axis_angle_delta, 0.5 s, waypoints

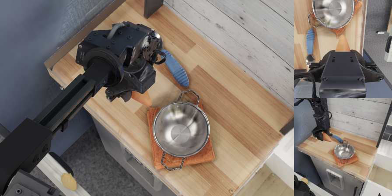R 239 81 103, -2 -1 -100, -100 1 2, 29. Camera 75 -113 763, 24 23 -94, 70 -71 0

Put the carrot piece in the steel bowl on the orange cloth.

position: 1.2 -6.2 0.6; rotation: 0.32 -0.87 -0.36 1.4; gripper: 0.0
